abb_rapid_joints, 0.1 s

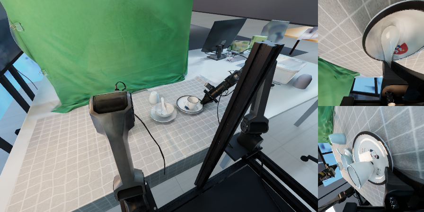R joints -28 115 -58 47 53 -41, 341 -303 27, 21 63 -75, -27 -70 -66, 9. L joints -12 99 -59 39 47 81, 360 331 71, 27 42 -87, -89 45 -6, 14. Camera -189 281 602, 70 -32 -64, -42 -91 0
T_ROB_R: MoveAbsJ [-28.1,114.9,-57.6,47.3,53.1,-41.0], vmax, fine, tool0;
T_ROB_R: g_MoveTo 9.4;
T_ROB_L: MoveAbsJ [-12.4,99.4,-59.0,39.1,46.9,80.7], vmax, fine, tool0;
T_ROB_L: g_MoveTo 14.0;

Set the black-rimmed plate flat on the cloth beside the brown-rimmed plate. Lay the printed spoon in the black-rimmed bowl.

T_ROB_R: MoveAbsJ [-28.1,115.8,-57.7,46.8,52.4,-41.1], vmax, fine, tool0;
T_ROB_R: g_MoveTo 26.3;
T_ROB_L: MoveAbsJ [-12.7,100.2,-58.9,39.4,46.7,80.2], vmax, fine, tool0;
T_ROB_L: g_MoveTo 29.9;
